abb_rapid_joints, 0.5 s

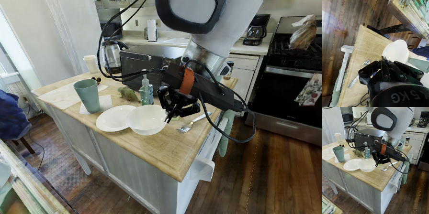R joints -22 27 -25 -111 21 112 -77, 390 -336 92, -15 38 -91, -31 86 41, 3. Camera 98 -504 350, 70 46 -54, 53 -85 -4
MoveAbsJ [-21.7,26.8,-25.1,-111.3,21.2,111.9,-77.3], vmax, fine, tool0;
g_MoveTo 3.5;

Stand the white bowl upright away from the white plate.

MoveAbsJ [-24.9,35.6,-23.1,-106.1,25.0,112.4,-81.2], vmax, fine, tool0;
g_MoveTo 0.1;
